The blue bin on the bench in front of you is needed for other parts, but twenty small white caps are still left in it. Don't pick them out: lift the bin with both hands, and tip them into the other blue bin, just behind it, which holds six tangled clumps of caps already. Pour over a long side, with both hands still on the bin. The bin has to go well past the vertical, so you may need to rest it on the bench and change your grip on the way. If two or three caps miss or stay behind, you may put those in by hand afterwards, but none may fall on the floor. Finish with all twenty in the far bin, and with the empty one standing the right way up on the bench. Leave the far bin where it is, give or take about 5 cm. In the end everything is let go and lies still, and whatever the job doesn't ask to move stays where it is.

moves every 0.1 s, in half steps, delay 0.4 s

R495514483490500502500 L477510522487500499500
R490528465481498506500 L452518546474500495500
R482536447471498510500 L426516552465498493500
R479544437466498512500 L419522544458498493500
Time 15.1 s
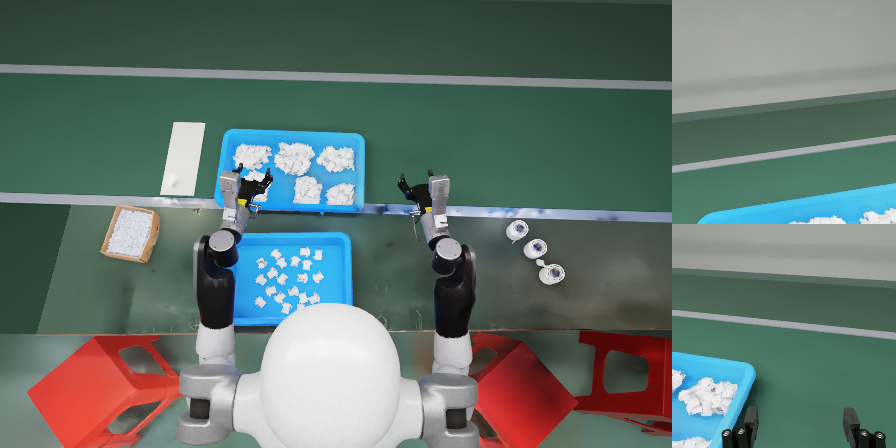C571 R552752372485526595599499516070e572779244 L441751374515526595599503483069e420777248

R471540434466496512500 L421526519456498494500
R473544433466496507500 L413538494450496499500e336372528
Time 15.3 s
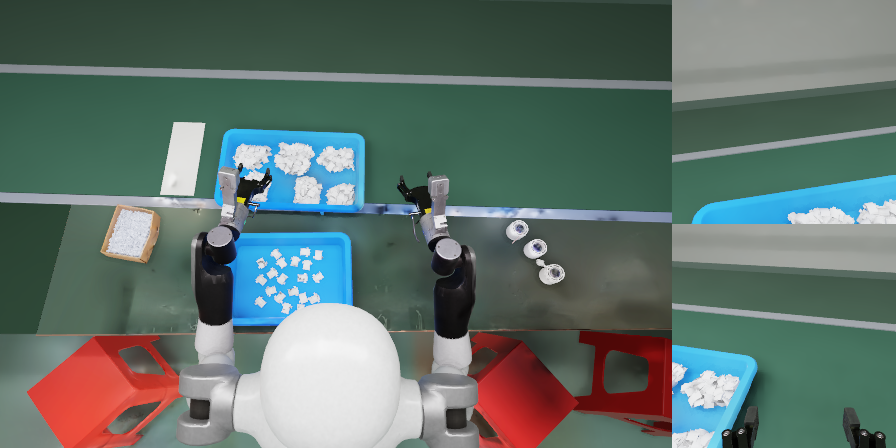C571 R551755369483532593599502517070e571779243 L437755378516535592598499483069e419775254

R466554423459496506500e595462495 L417554456443496498500e344362504
R458562413454496508500e566470499 L409564427436494496500e352352487
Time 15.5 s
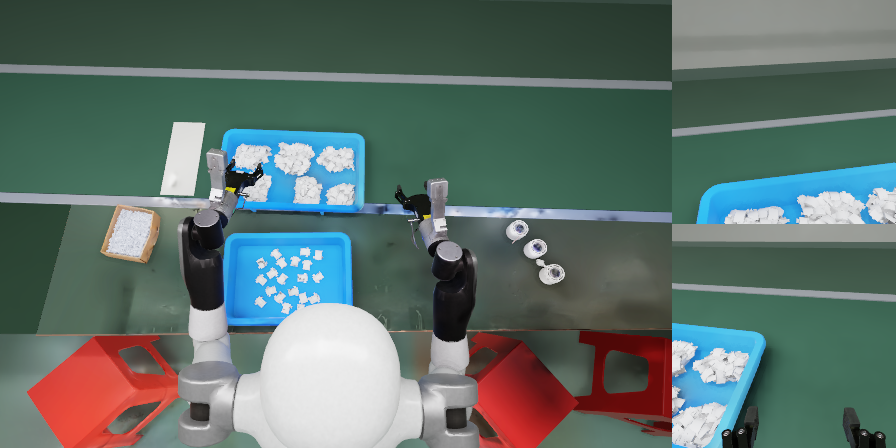C571 R549759364482540590598507517070e571780243 L433757381518545588598494483069e414771259

R451564406450496510500e540480503 L412574385431494496500e369364461
R443562402450494510500e538478508 L414578354431492496500e388376442
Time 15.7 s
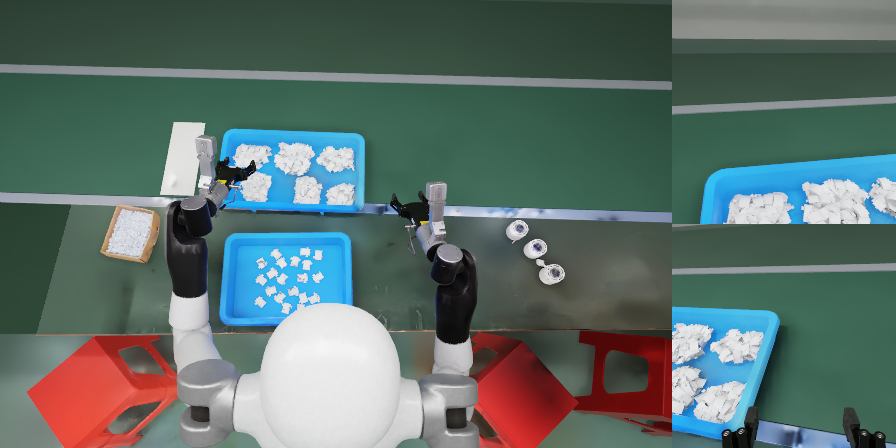C571 R545763358478549584597515517070e576778242 L428760383520556580598488483069e401762264

R436558403453494511500 L426576331436494496500e401386422
R438554411456494509500 L443570324443494498500e417392413
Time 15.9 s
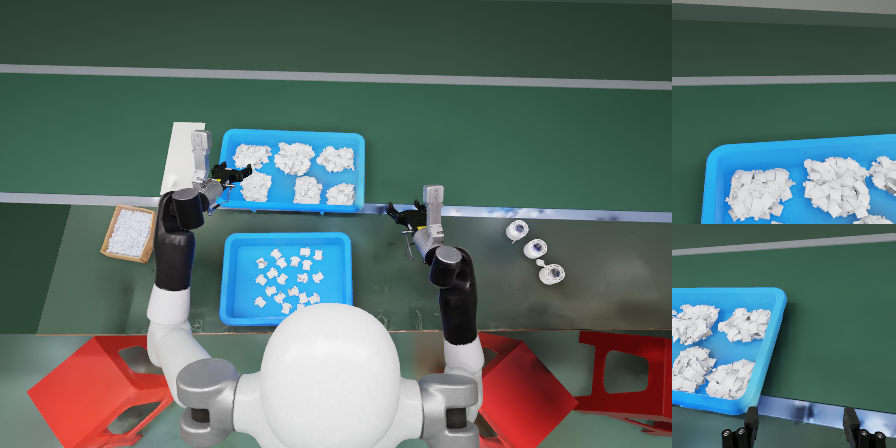C571 R543766353476556580597518516070e581776242 L425763380522564574598485484069e393755264

R441546425462494507500e592418536 L460560333454496499500e436402412
R447540433466496506500e574422543 L475554350466498501500
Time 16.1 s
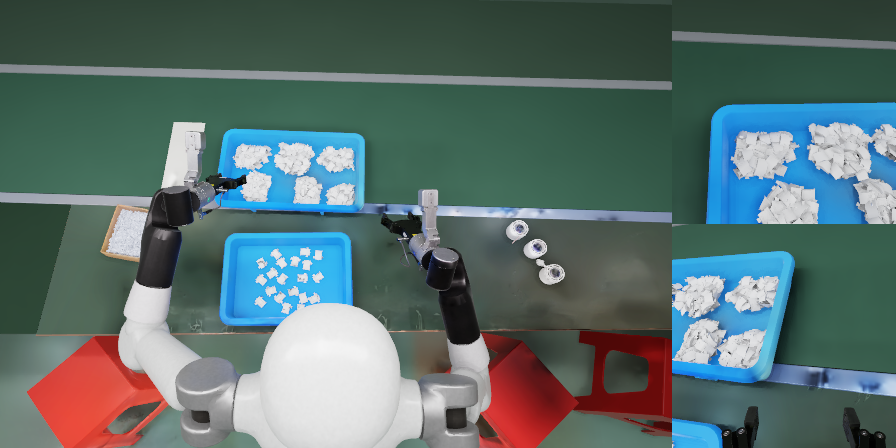C571 R539771346473565571596525514070e585774242 L421769372523575561597481487069e384745262

R450536441469496504500 L491544372474500500500
R451530449474496504500 L494538386476500499500
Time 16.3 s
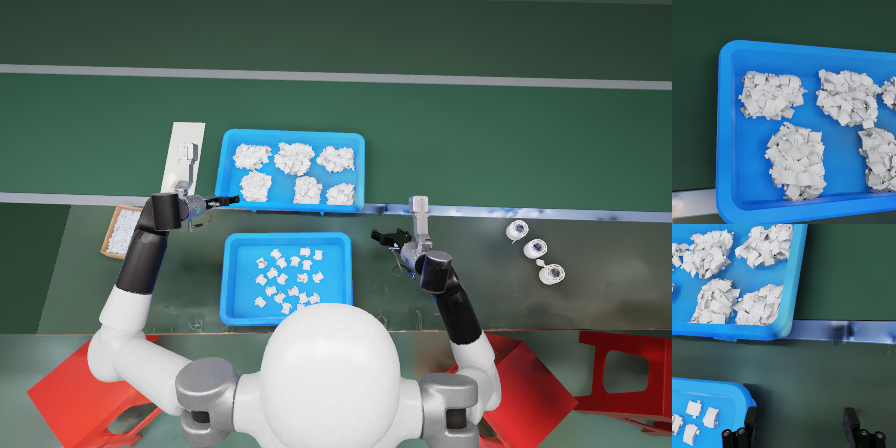C571 R529779333466577554594534510070e592768244 L415777352526587541597474494069e374733253

R459522463480498504500e510472530 L497528413482500499500
R472516475486498502500e511474526 L496522437487500501500
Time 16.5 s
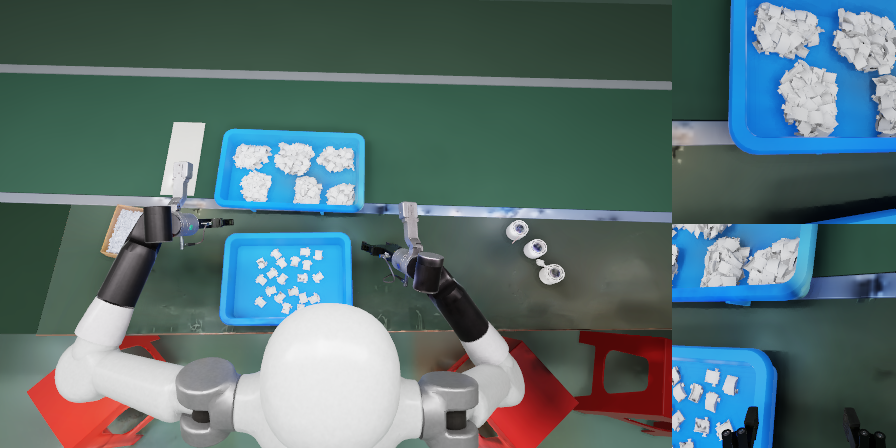C571 R524782328464581546592537508070e598763247 L413781341525591533596474497069e369726247

R489506489 L497512467494500500500
L499506487
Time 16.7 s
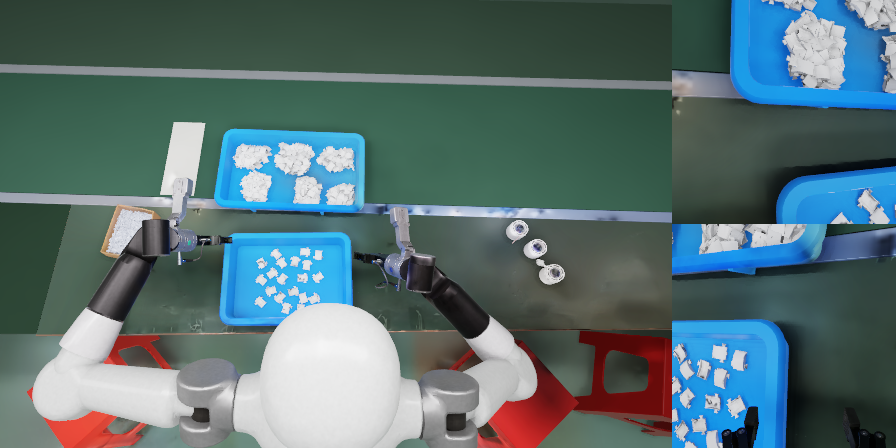C571 R517786320461585534591541504070e601758251 L413785326527594523596473500069e366717239

hold
hold
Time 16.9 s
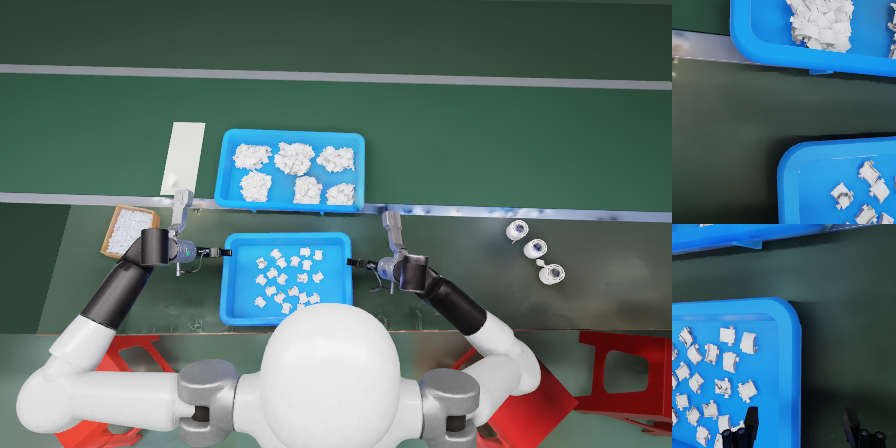C571 R515788318460586530591541502070e602757253 L412787321527594520596472501069e366713237

hold
R484524502491498499500 L506526500493502499500
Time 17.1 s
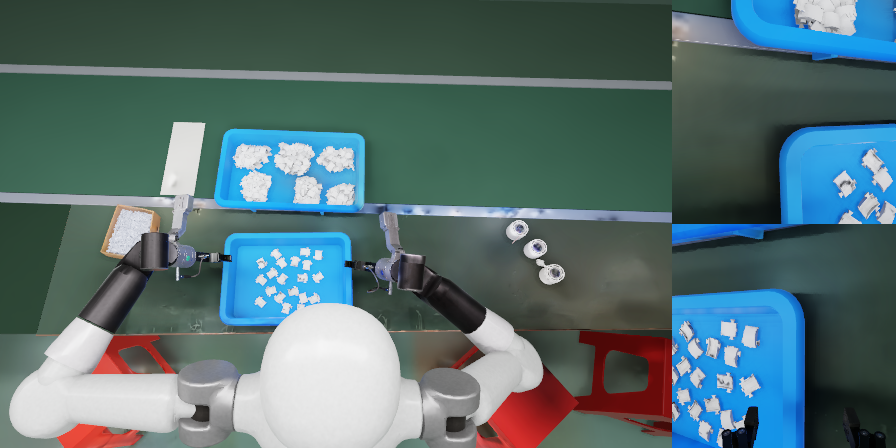C571 R513788317460587528591542502070e602756255 L412788318527595518596472502069e365711235

R464548502482494499500 L510550503487504495500
R468534500487494501500e488490535 L514538503491504493500
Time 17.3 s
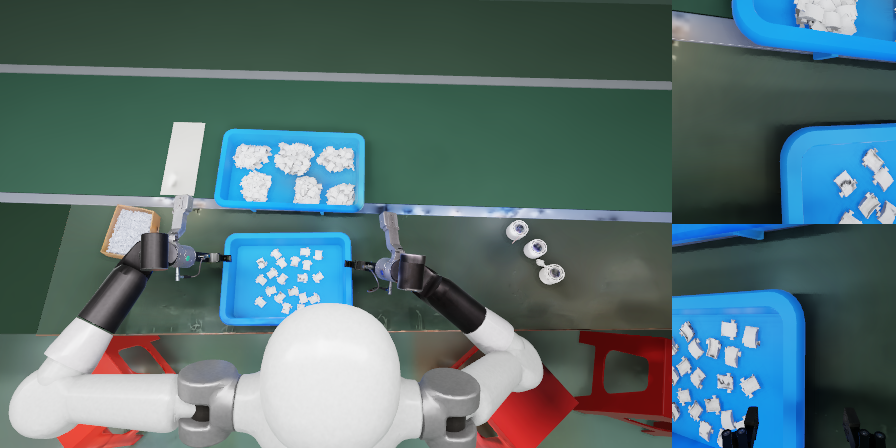C571 R513788317460587528591542502070e602756255 L412788318527595518596472502069e365712236

R478534505489494500500e495482535 L515536505493502494500
R484548509486494497500 L518548506491504495500
R481546506486494497482 L520548502491504495482
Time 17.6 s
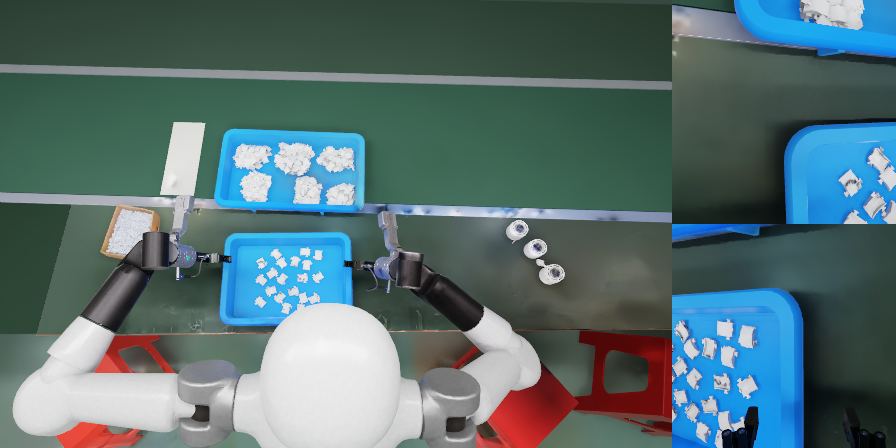C571 R512792317460588524591541501070e600756257 L412791318527595515596472502069e366714237

R480530504489494500482e489484531 L517534504494502496482e507518523
R490514502496496500460e503480523 L506514504497500499460e502500514
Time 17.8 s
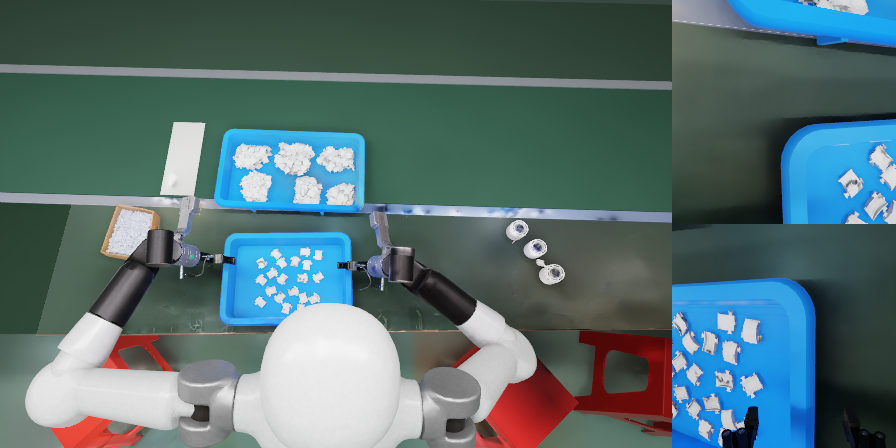C571 R508796317459589518591541501070e598756261 L414796318530595511595470502069e367721240

R503504507501500497460 L500500506500500500460
R501500502500500500460 L500496504500500500460
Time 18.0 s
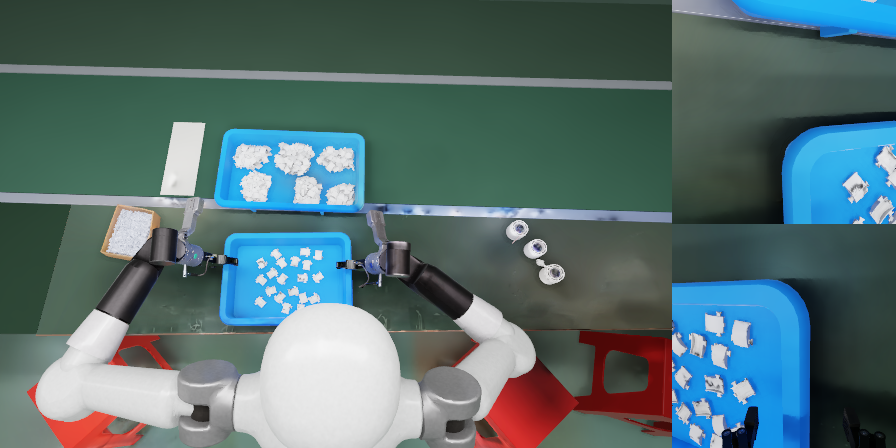C571 R507800317460591513591540501067e597755263 L415800318531595508595468501067e368724242

R500500500500500500475 L501498502500500500474
R501500502500500500476 L501498502500500500476
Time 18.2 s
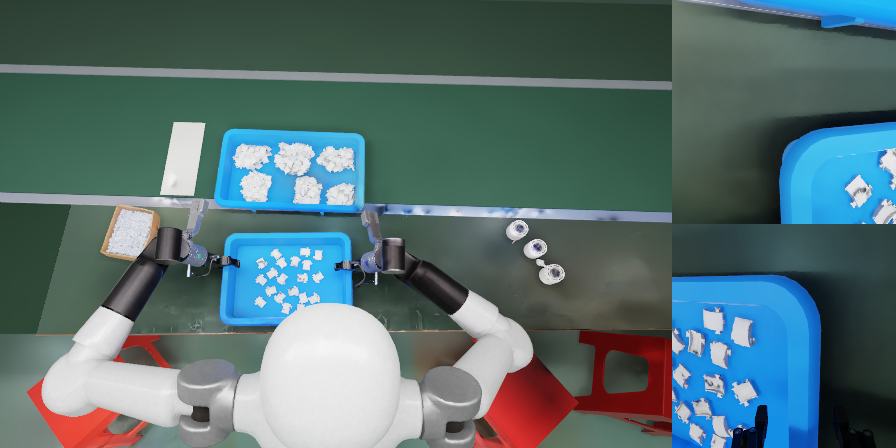C571 R505803317459591509591541501049e596755265 L417803318532594506595467501049e368726243

R500500500500500500476 L501498502500500500476
R500500500500500500476 L501498502500500500476
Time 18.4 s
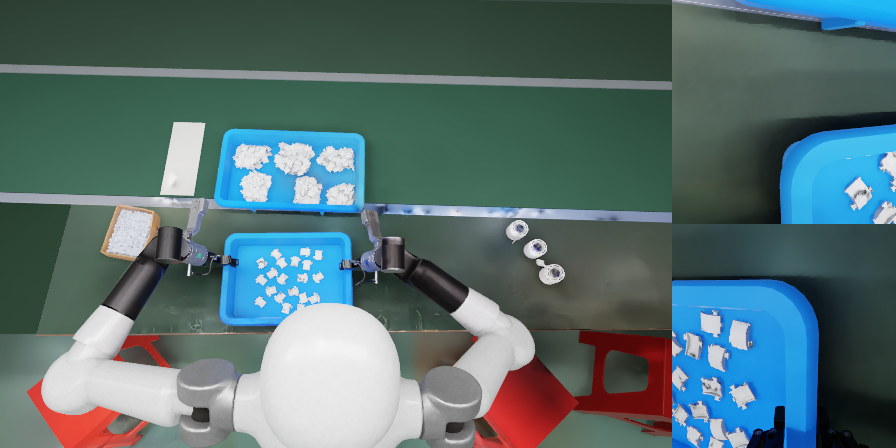C571 R505803318460591510591541501025e596754266 L416803318532594506595468502025e368726244

R500472506506500500490 L500470506506500500490
R500444511513500499490 L503442512513500499490
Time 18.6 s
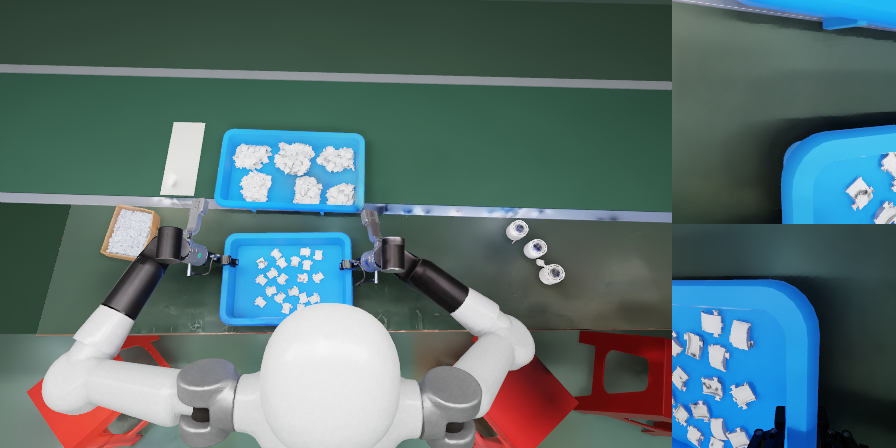C571 R505803318459591510591541502025e596754266 L416803318532595506595468502024e368726244

R499416535522500502490 L500414537523500499490
R500406554529500501490e518444529 L501402556528500499490
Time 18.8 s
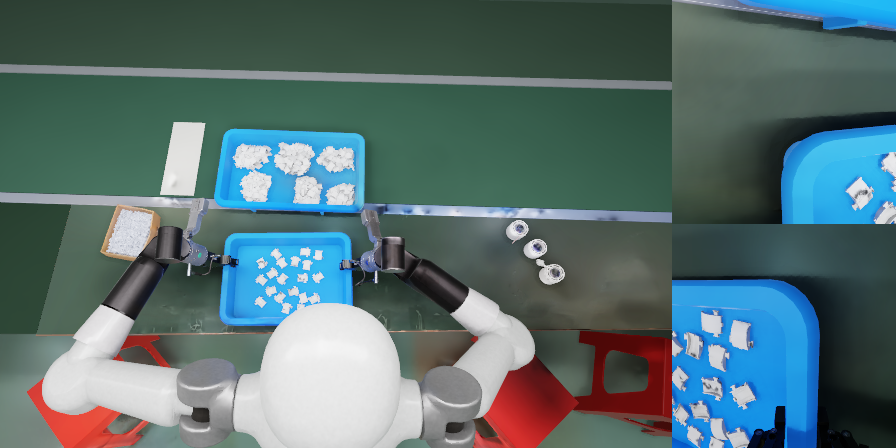C571 R505803318459591510591541502025e596754266 L416803318532595505595468502024e368725244

R501436539520500501490e516454524 L501436539520500501490
R502472516508500499490 L502474514506500500490
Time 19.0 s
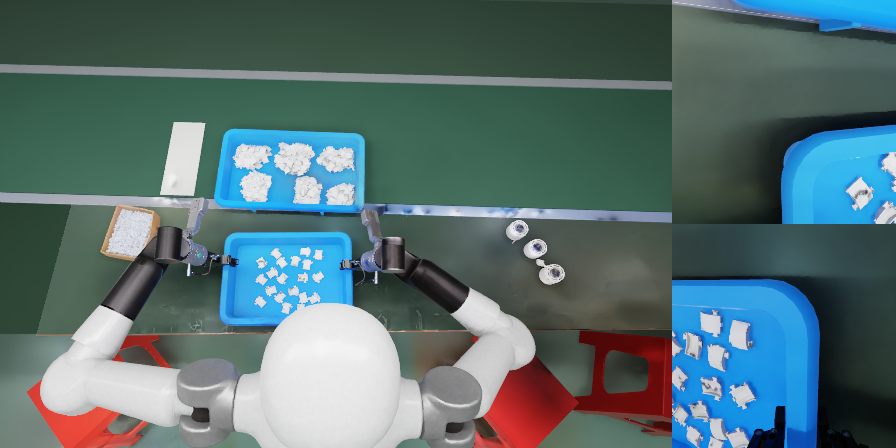C571 R505800318460591511592540502025e597753266 L417801319532594507595468501024e368724243

R498496501
hold
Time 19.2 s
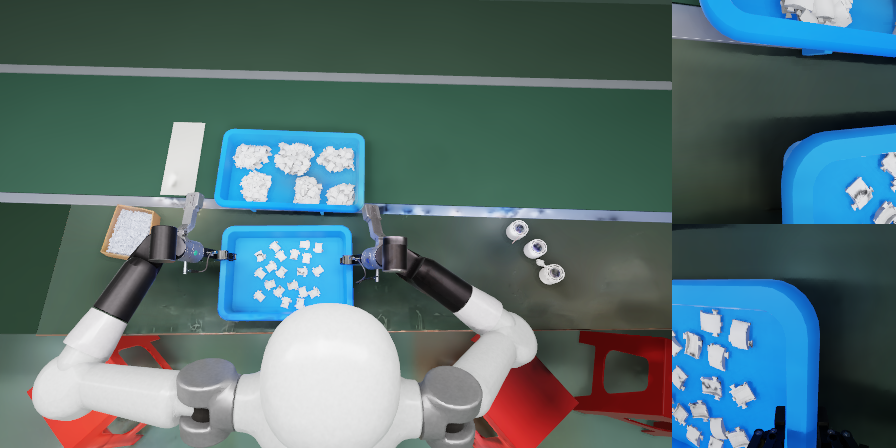C571 R505790323459589520591540506025e598749269 L416790324532593517595468497024e367720241

hold
hold
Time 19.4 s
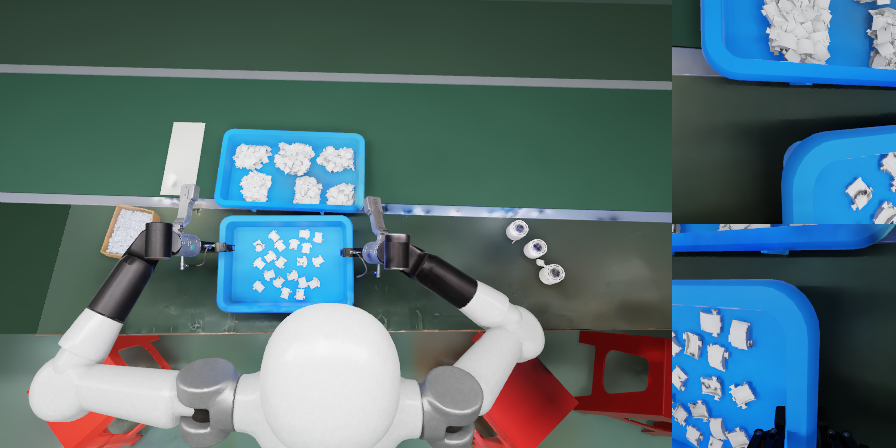C571 R506787325460589523592540508025e599746270 L417787326532592520595468496024e367719241

hold
R498478522507500501490 L499478524508500499490
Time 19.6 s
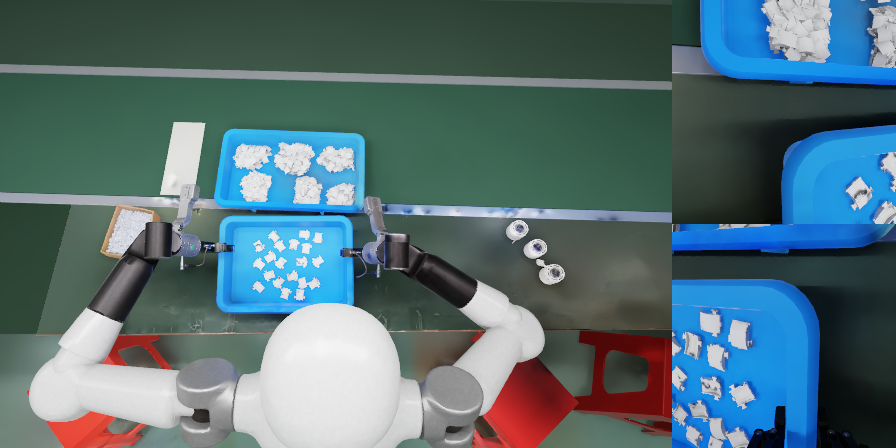C571 R505787325460589523592539508025e599746270 L417787326532593520595468496024e367719241

R499458546513500501490 L500458548515500500490
R500438580522502502490 L501438582522502500490
R501430601527502502490e493460535 L501430603526502500490
R501430614529502501490e489456537 L502430616528500499490e520524559
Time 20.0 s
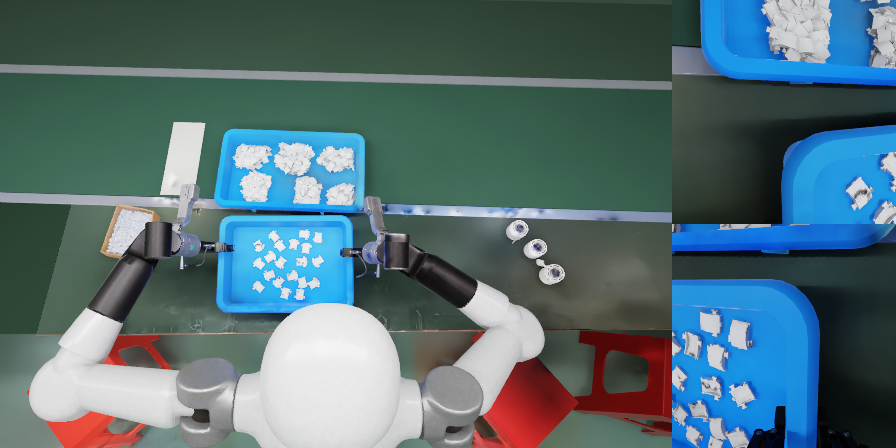C571 R505786325460588524592539508025e599745271 L417786327532592521595468496024e367719241

R502432616530502499490 L503434618530500499490e523518562
R500438617529502501490 L502438620529502501490
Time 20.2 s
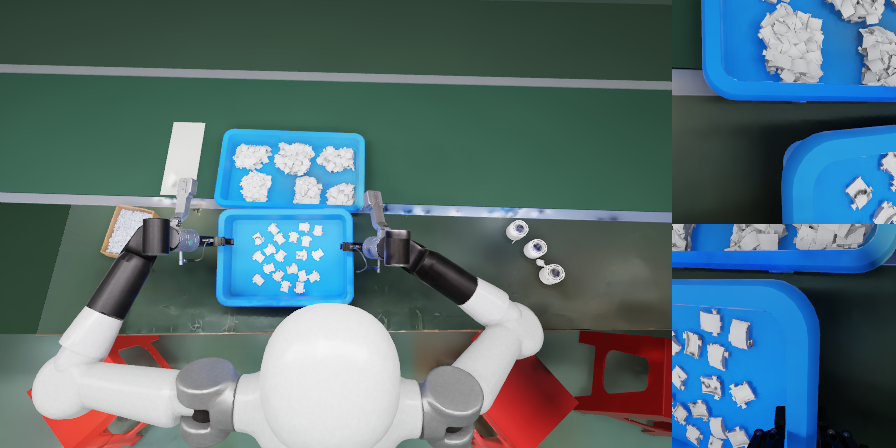C571 R505782331460587529592539510025e598744272 L417781332532591526595468494024e367721243

R500442617527502502490 L502442620528502499490
R502444616529502501490 L504444621530502499490
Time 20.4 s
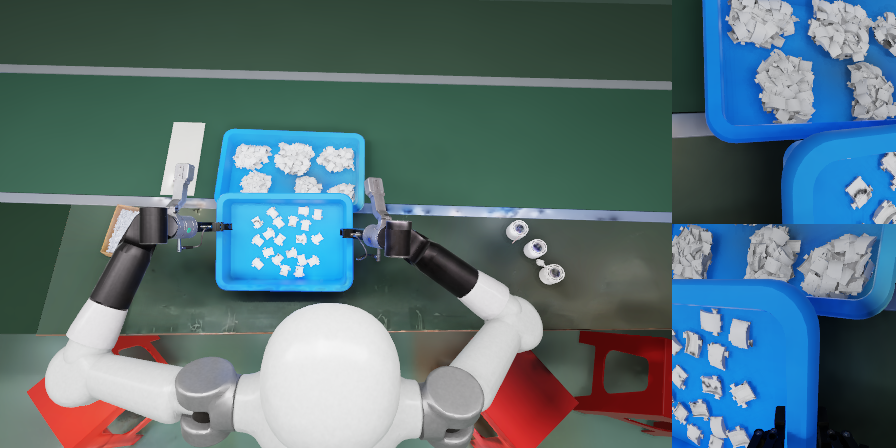C571 R505776341459584537591538513025e597741276 L417775343532588534595469490024e369724248

R500444617530502500490 L502446620530500499490
R500448617532504500490 L502448620532500498490e529490555
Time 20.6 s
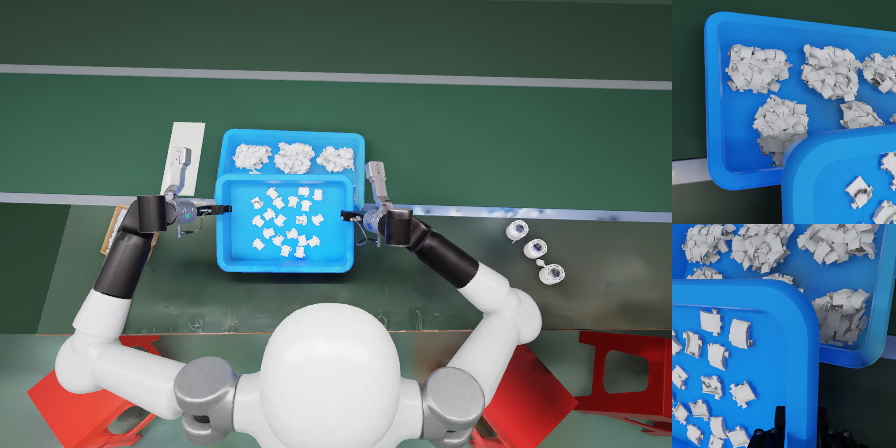C571 R505770353460579546592537517025e595738279 L417769355532584542595470487024e372726254

R498448617533504502490 L502448620534500499490e525478550
R496456616536502503490 L500454621537502500490
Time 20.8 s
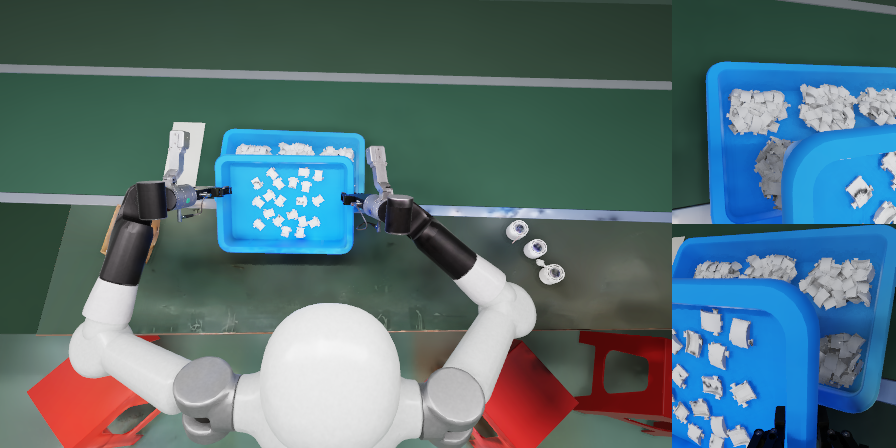C571 R505765365460574553592535520025e592737282 L417763367533580551594472483024e375728261

R498462617539502501490 L501462623540502499490
R498470600539502499490e465508514 L499472604540502499490
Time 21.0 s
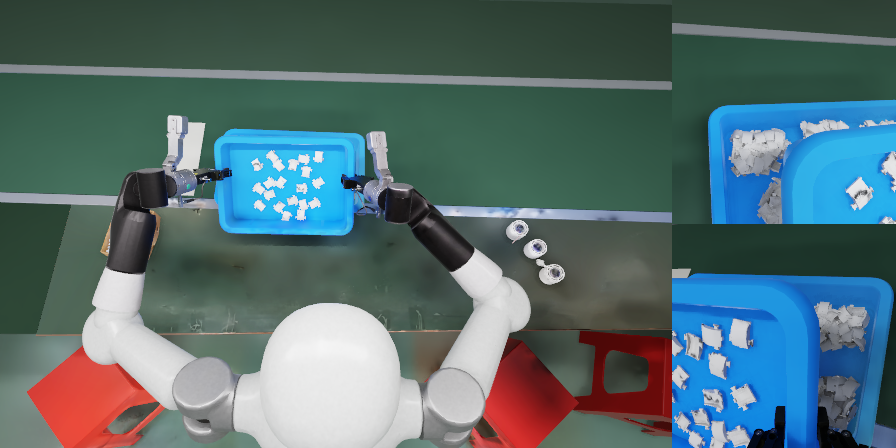C571 R506759376461568562592532523025e589736285 L417758379533574559594474480024e378729267

R499472587539502499490e466512512 L500474589540502499490
R497480562539502501490 L502478562539500499490
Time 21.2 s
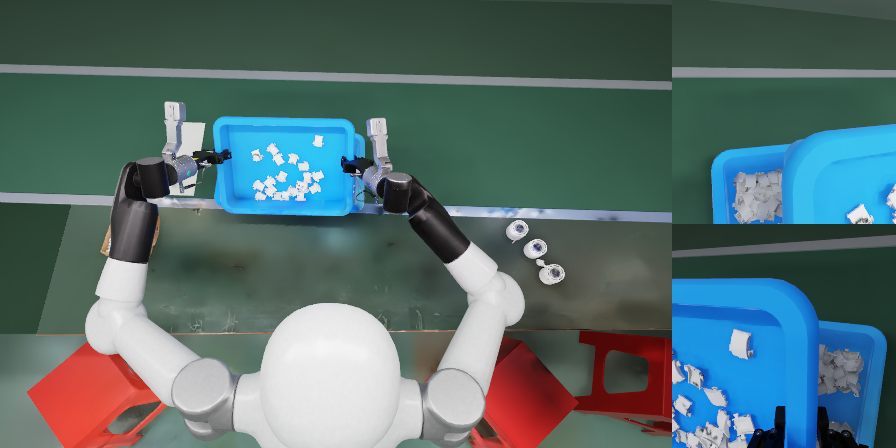C571 R505755388461559570592529527025e585735287 L417753392534565568594476476024e381727272

R500482543541502500490 L502484542539500499490
R498490522539500501490 L500494522539500499490
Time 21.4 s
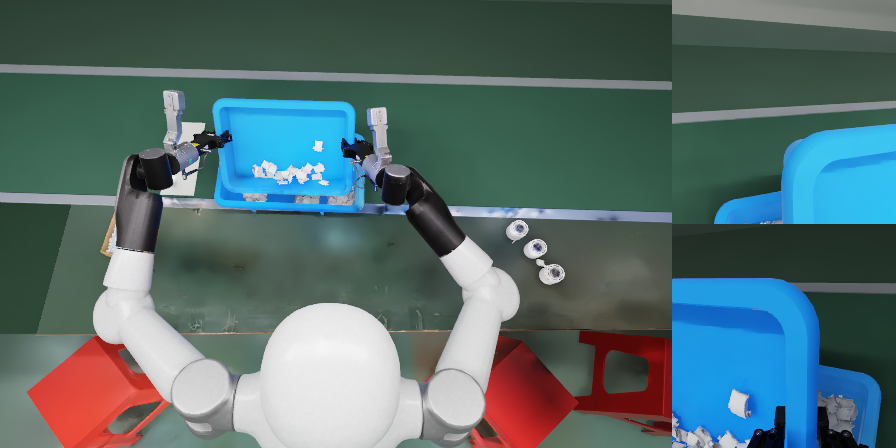C571 R506750403462546580592523531025e581735290 L417748406535551579594480471024e385727277

R496494512539498499490 L500498511539500499490
R497498499539498499490 L500502494539500499490
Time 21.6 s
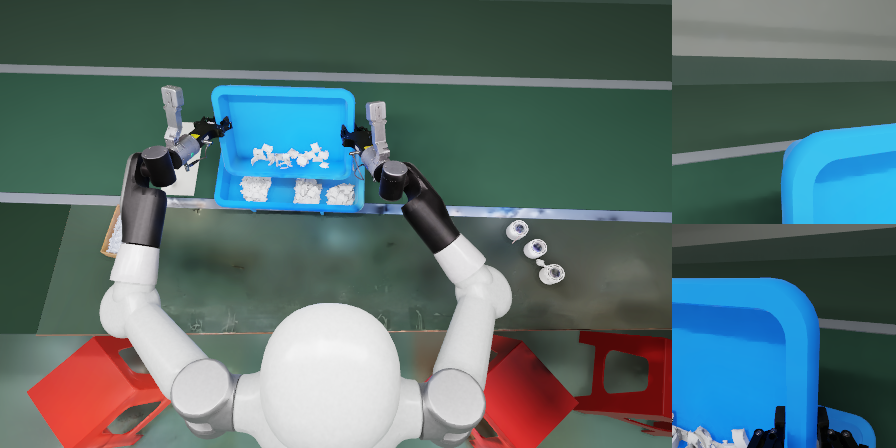C571 R505748408462537585593519533025e579736290 L417746412535542584594484469024e387728279

R497498488539500499490 L499504483539500499490
R496502474539500501490 L499508470539500499490
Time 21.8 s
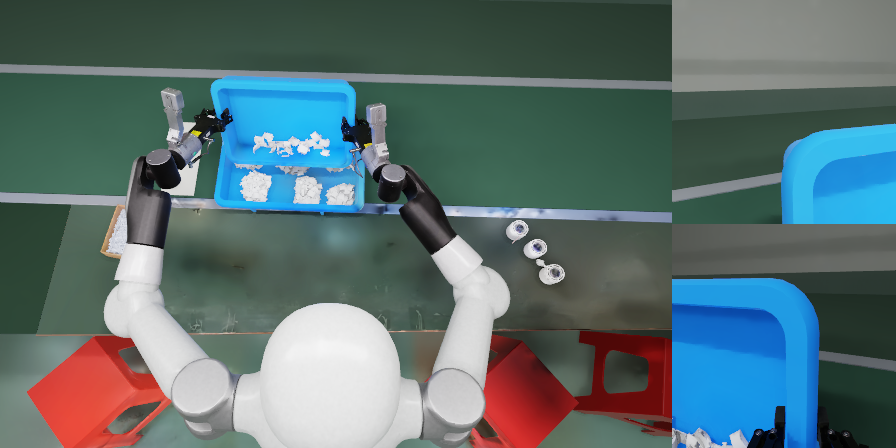C571 R506746412463523590593514534025e578738290 L417743416535529589594488467024e388730279

R497502467541498500490 L500510463539500499490
R496508458539498499490 L499516455539500499490
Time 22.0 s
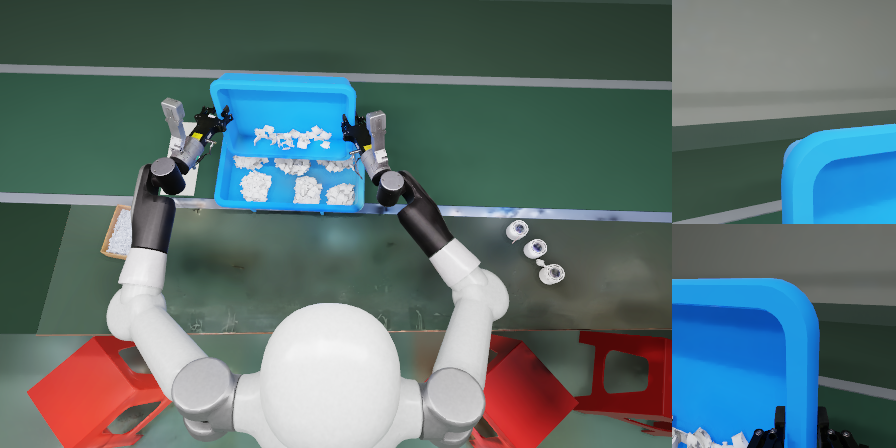C571 R506745413463510592593508536025e578740289 L417742417535515592593493465024e388734277

R497510456539500499490 L497518451539500499490e514550475
R495514452539500499490e479542481 L498522449539500499490e522552480
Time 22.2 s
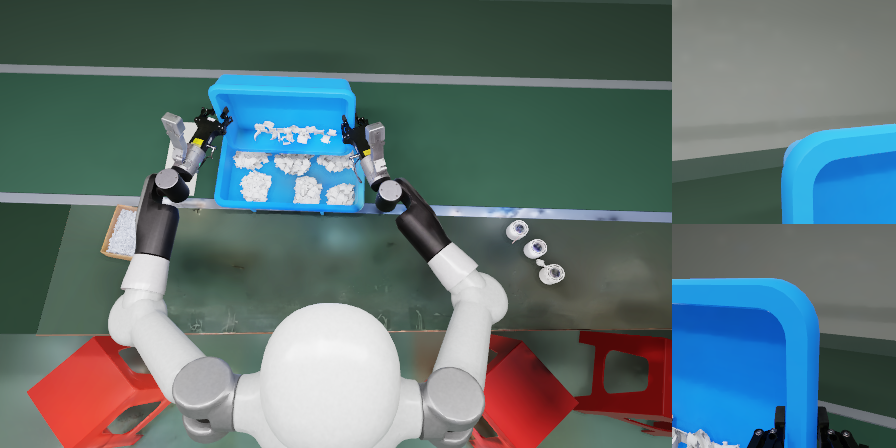C571 R506744411463493593593501537025e578744287 L417741414535497593593499464024e387738274

R495516450539500499490e473540483 L498526447539500499490
R498520453535500501490 L499528451535500501490
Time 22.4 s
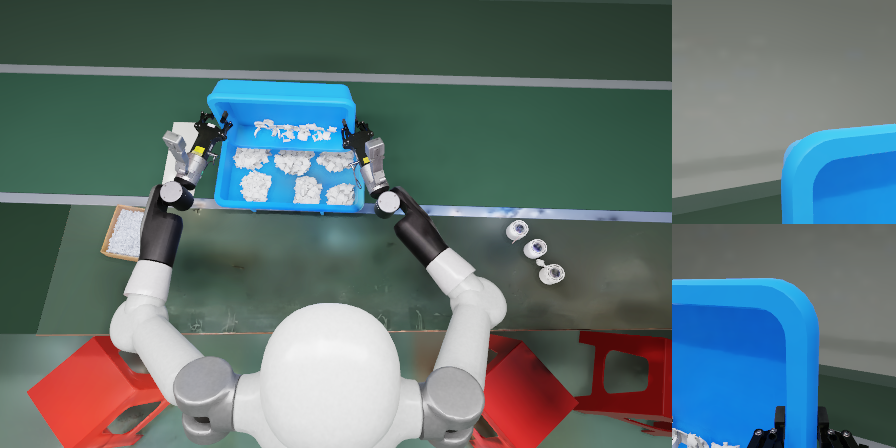C571 R506744408463482591593496537025e578746285 L417741411535487593593502465024e387741272

R498518458533498502490 L501526454532500500490
R497512462529498501490 L499522461528500499490
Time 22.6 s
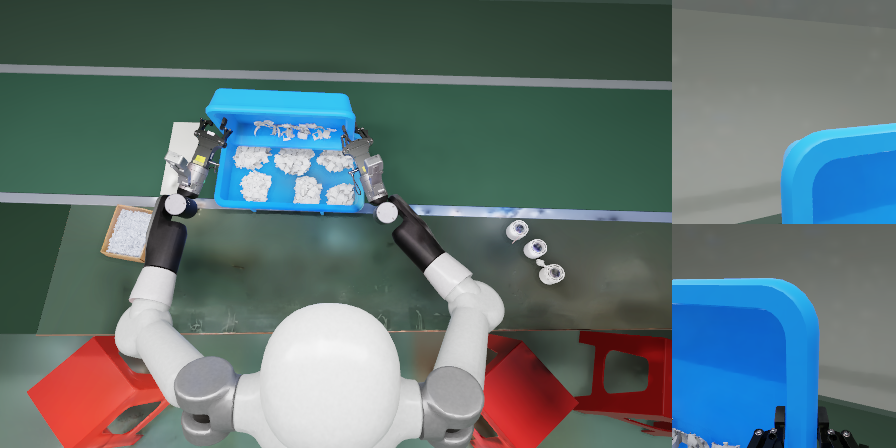C571 R505744404462469587593490536025e577750284 L416741406535473590593507465024e389746270

R494508466524500501490 L496520465523498499490
R494498470522500500490 L498508468519498499490
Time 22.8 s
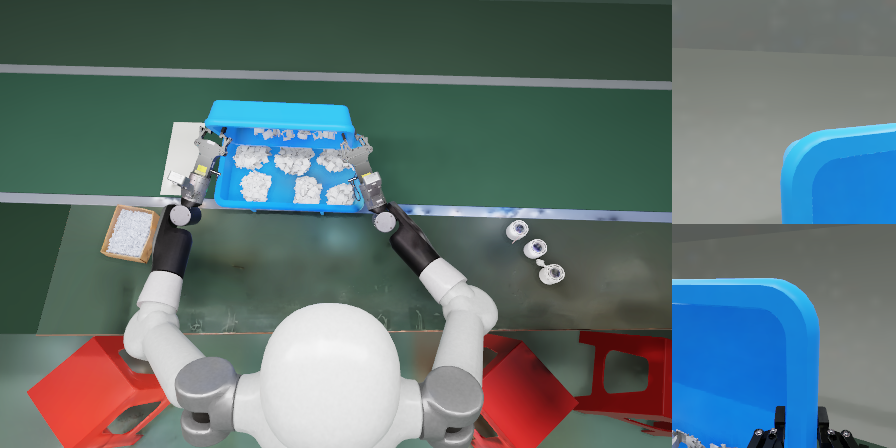C571 R505746399462458582593484534025e574754282 L416742401535460585593512466024e392750269

R496490474520500501490 L498500473517500499490
R497484477518498501490 L499492477517500499490e528518506
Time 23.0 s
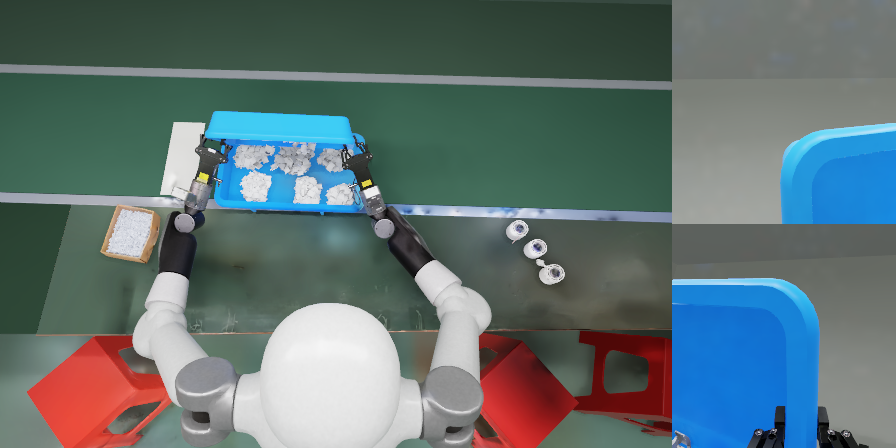C571 R505747395462448577592480533025e571756282 L417744396536450579593516468024e395753270

R498484479513498501490 L501490480515500500490e528516506
R497484482513498501490 L497490482512498497490
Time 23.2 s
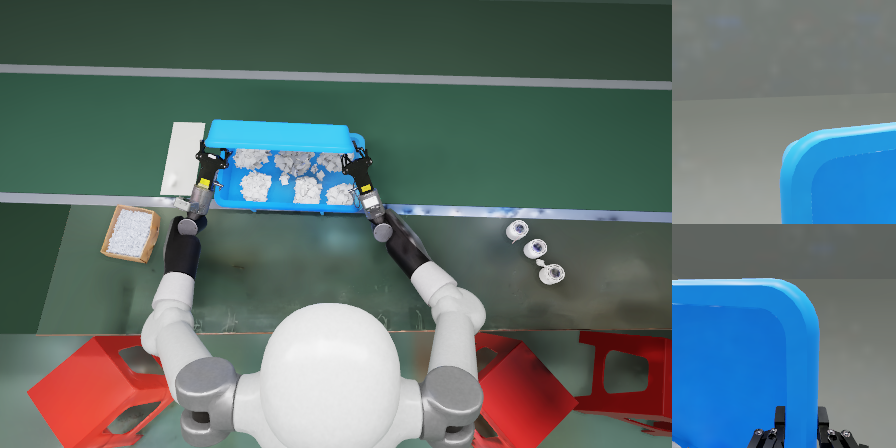C571 R505748391462442572592477531025e568757282 L416745393535444575594518470025e398755271

R496484484512500502490e487510495 L498490484513498499490
R496490491507500501490e490508496 L499496492506500500490
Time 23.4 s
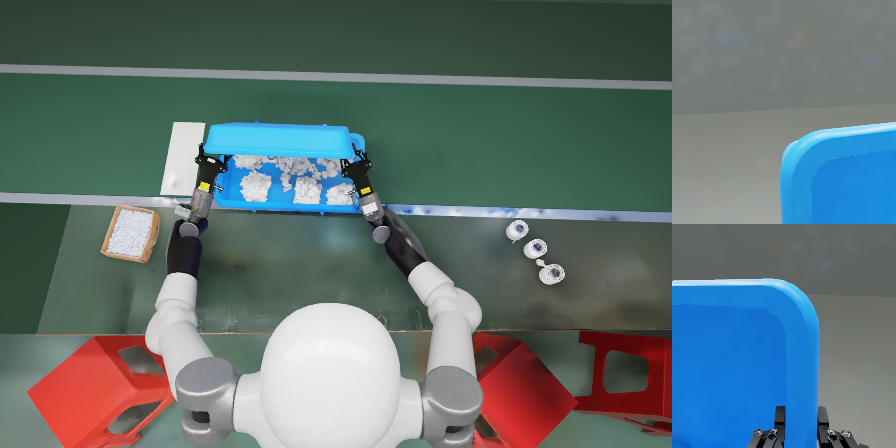C571 R505747388462436567592475529025e566757282 L416744390536439570593521471025e401757271

R500496496
hold
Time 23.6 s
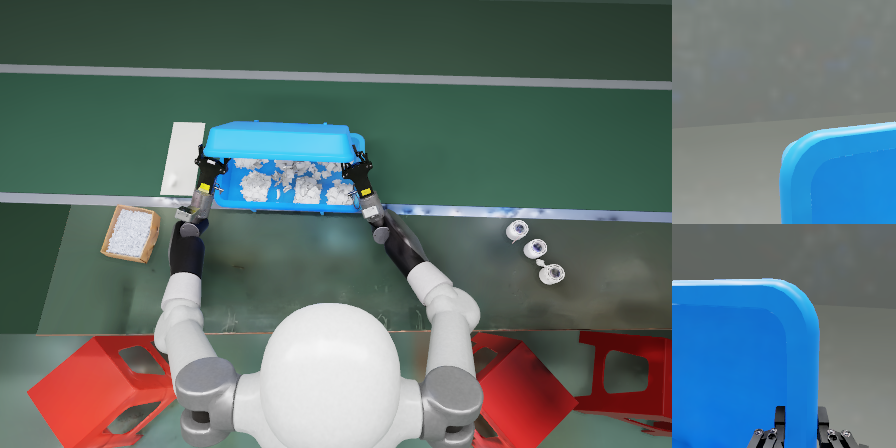C571 R505746387462434565592474528025e566758282 L416743388535436568593521471025e403758272

R499496498
R499496498
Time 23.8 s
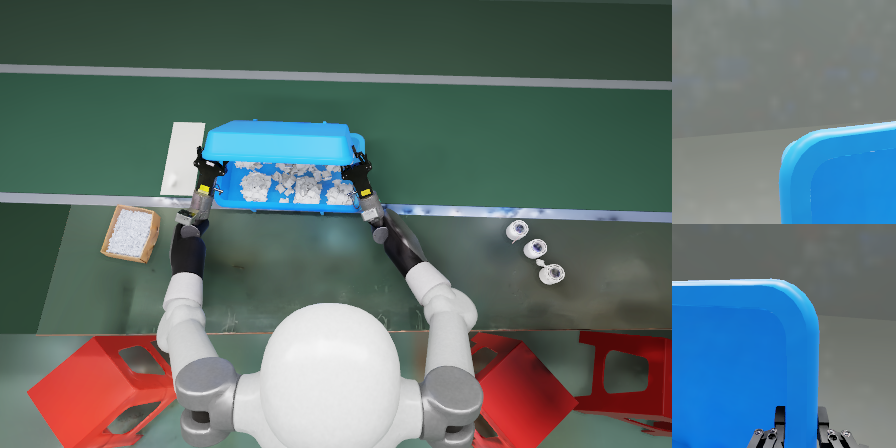C571 R505744386461432562592472527025e565758282 L416743387535433566594522473025e404758272

R499496498
R499496498
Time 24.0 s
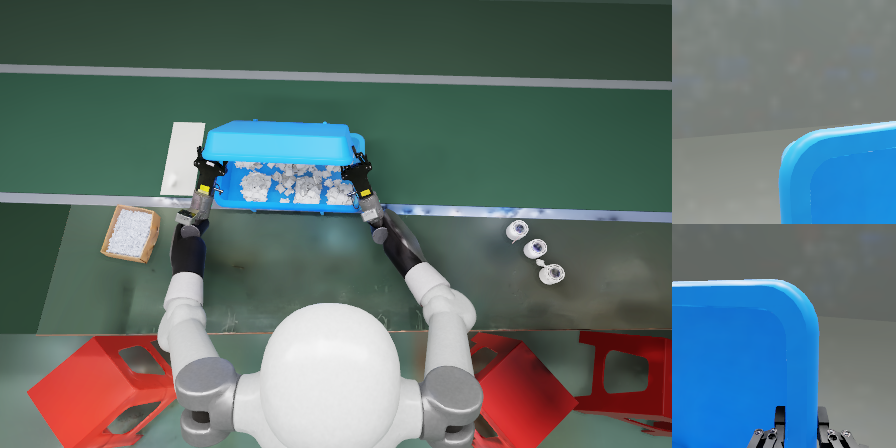C571 R505744386462432562592472527025e564759281 L416743387535433566594522473025e404758272

hold
R499492509487498501490 L502492510489500500490
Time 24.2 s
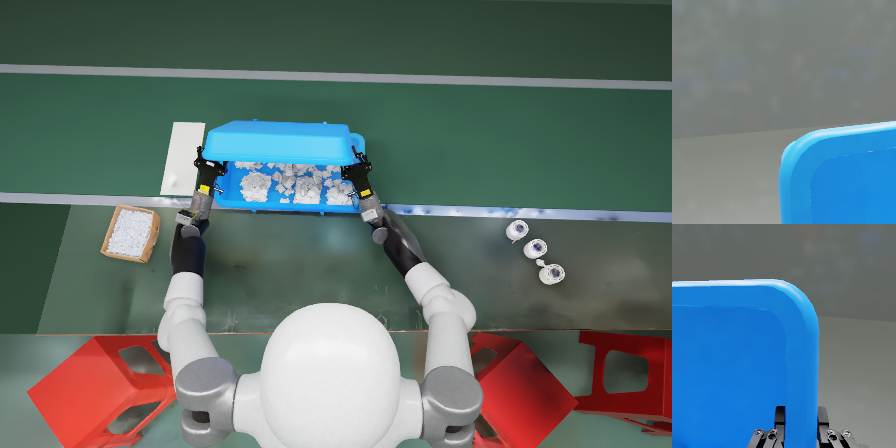C571 R505744385462432562592473527025e565758281 L416742387535433566594522473025e403758272

R499488520477498501490 L502486521478500500490
R497484519468498500490 L500486522467500503490
R498486520459498500490 L498490522456500503490
R498488512455498501490 L502490514454500504490
R498488505457498500490 L501492508456502503490e444470454
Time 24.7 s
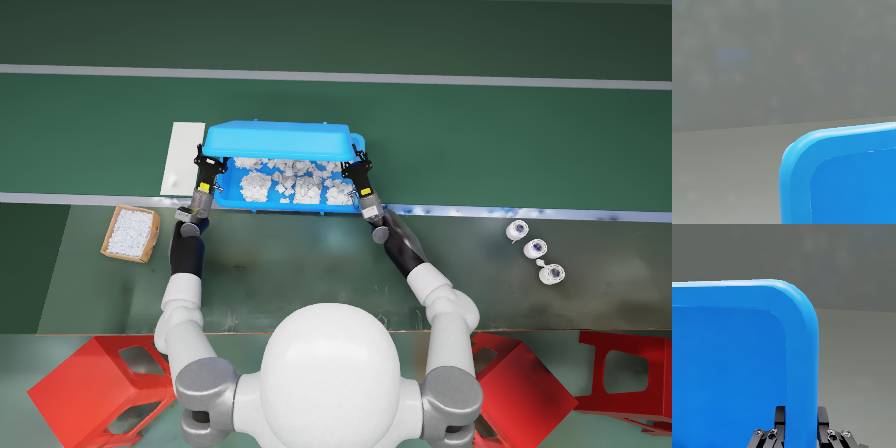C571 R505743388463437568593476529025e569758281 L416740389534438571594519471025e399757269

R498488501457498500490 L502494504456502503490e454468463
R498486501459498500490 L501492502455500501490
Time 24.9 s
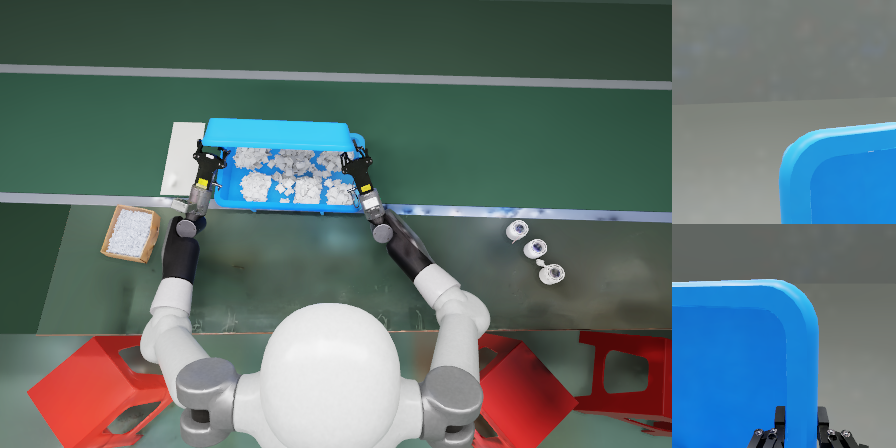C571 R505743390463445575593480531025e574757280 L416740392534447578594516469025e394756265

R500488494459498500490e529488490 L503492497456500503490
R500490489457498500490e521490493 L501494493456500503490
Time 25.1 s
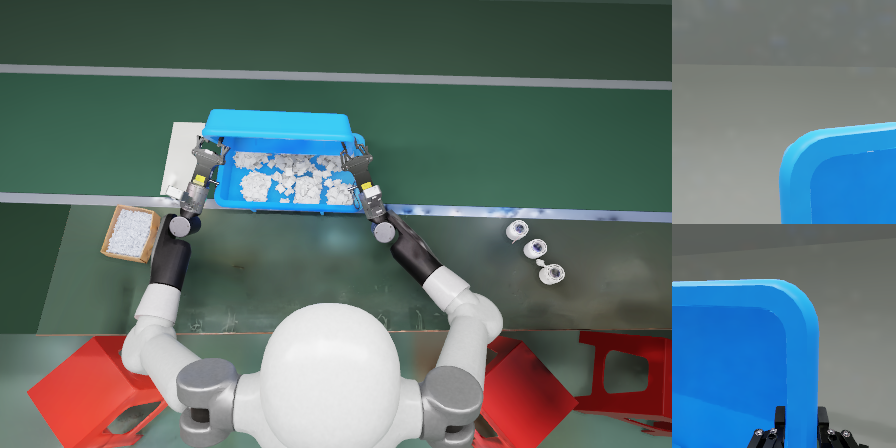C571 R505742392463459583593487534025e580755278 L416739394535462586594511467025e388752260

R499496483456498503490 L502498484458500502490
R498500479457498500490 L501502480458500502490
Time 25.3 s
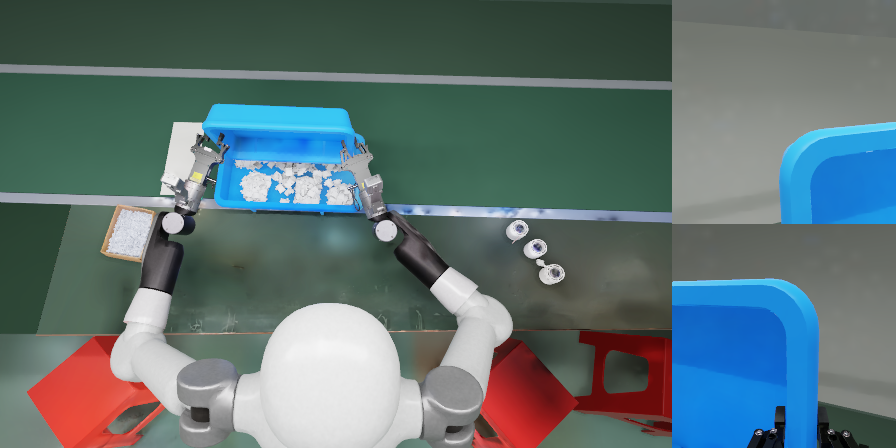C571 R505743392463473589593493536025e585753277 L416740395535477591594506465025e383749257

R499504472459498500490 L500506474458500502490
R500508468460498501490 L501510471458500502490
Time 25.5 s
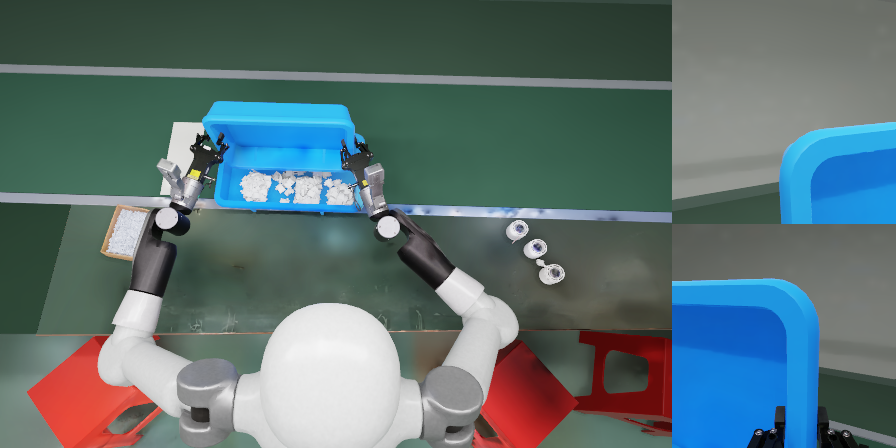C571 R505742392463488592593499537025e587752276 L416740395535493593594500465025e379744255

R499518461458498502490 L501520461458500502490
R499522455457498500490 L501524454458500502490
